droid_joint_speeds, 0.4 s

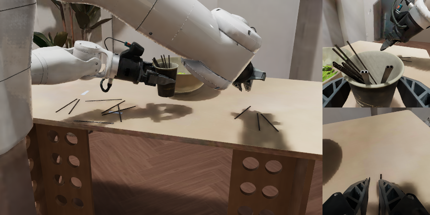R joints -62 -39 58 -76 76 35 -25, 588 -420 67, 69 -13 -71, -22 -98 -4, 15. L joints 67 -96 -61 -65 3 9 -34, 511 -198 104, 45 -86 -25, -89 -46 0, 63. Camera -513 -510 450, 88 29 -38, 31 -95 0

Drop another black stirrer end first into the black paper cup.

[0.14, -0.13, -0.07, 0.26, -0.06, 0.06, -0.03, 0.81, 0.00, 0.00, 0.00, 0.00, 0.00, 0.00, 0.00, 0.38]
